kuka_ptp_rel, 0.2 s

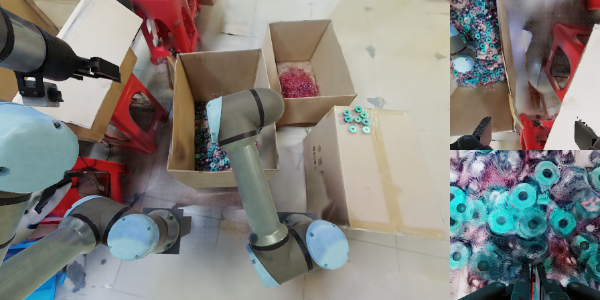R joints 110 -19 94 -164 -99 -79, 529 26 52, 3 -15 -99, -99 -17 -1, 9. L joints 72 -126 113 -103 -82 -14, 375 325 796, 45 2 -89, 2 100 3, 87. Camera 68 5 1151, 33 2 -94, 3 -100 -1

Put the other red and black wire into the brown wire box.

R: PTP_REL {A1 0.01, A2 -0.03, A3 0.03, A4 -0.01, A5 0.01, A6 -0.08}
R: GRIP(0.3)
L: GRIP(87.3)
